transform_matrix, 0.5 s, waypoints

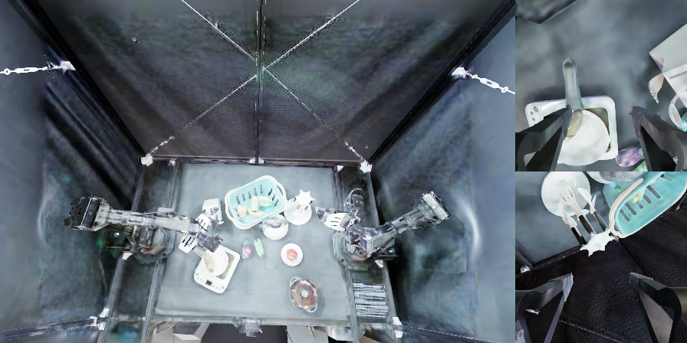R 90 -266 289, 68 39 -62, -5 87 48, 63. L -2 236 148, 1 0 -100, 88 -48 1, 57. Camera -215 2 1232, 44 0 -90, 3 -100 2
right matrix: -0.732 -0.053 0.679 0.090 0.295 0.873 0.387 -0.266 -0.613 0.484 -0.624 0.289; gripper: 0.063
left matrix: 0.475 0.880 0.006 -0.002 0.880 -0.475 -0.002 0.236 0.001 0.006 -1.000 0.148; gripper: 0.057

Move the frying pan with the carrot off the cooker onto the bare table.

right matrix: -0.728 -0.062 0.682 0.091 0.289 0.875 0.389 -0.265 -0.621 0.480 -0.619 0.292
left matrix: 0.476 0.879 0.007 -0.007 0.879 -0.477 0.013 0.241 0.015 0.000 -1.000 0.136; gripper: 0.056
